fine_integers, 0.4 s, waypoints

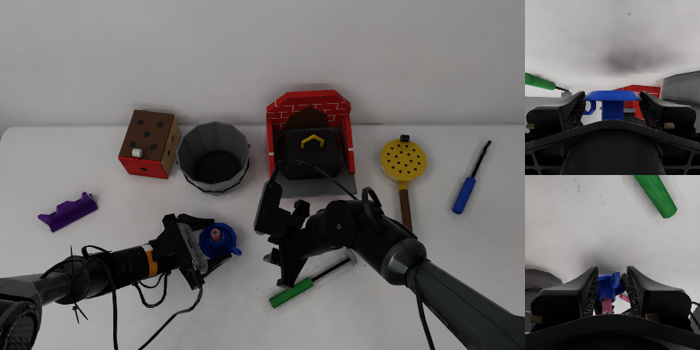R 326 -19 101, 8 45 -89, -97 24 4, 29. L 357 90 50, 39 -76 -51, 89 46 -1, 72. Camera 143 -3 776, 44 0 -90, 0 -100 0
32566,-1892,10097,-16911,21762,4537,2852,35705,8968,4993,11274,18676,-6511,7175

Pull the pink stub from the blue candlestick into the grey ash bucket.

34256,2172,9300,-18488,20028,5256,2821,34931,6929,2819,12083,18252,-6968,3051
